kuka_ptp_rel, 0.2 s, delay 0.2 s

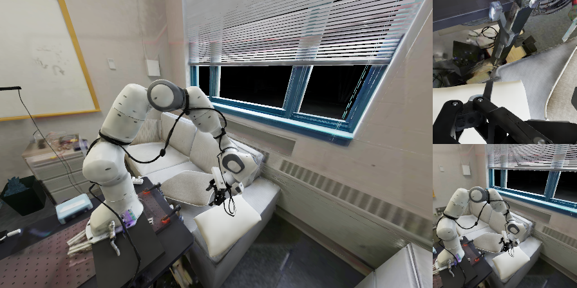R joints -18 33 -17 -115 14 106 -20, 350 -209 380, -49 42 -76, 47 86 17, 87. Camera -26 -617 996, 65 62 -44, 71 -70 4

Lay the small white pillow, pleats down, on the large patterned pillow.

PTP_REL {A1 -11.23, A2 7.16, A3 0.42, A4 7.20, A5 6.20, A6 -4.60, A7 -7.84}
GRIP(87.2)
